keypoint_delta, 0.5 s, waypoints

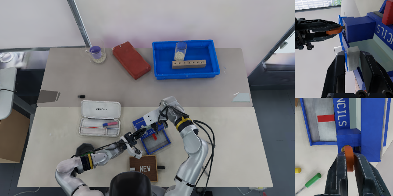R 59 908 299, -15 99 -8, -41 1 91, 8. L -15 922 255, 79 20 58, -22 98 -4, 18. Camera 1039, 0 91 42, 100 0 0

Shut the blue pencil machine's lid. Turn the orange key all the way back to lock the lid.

R528508496436486510454485504 L500500500501496500499504500
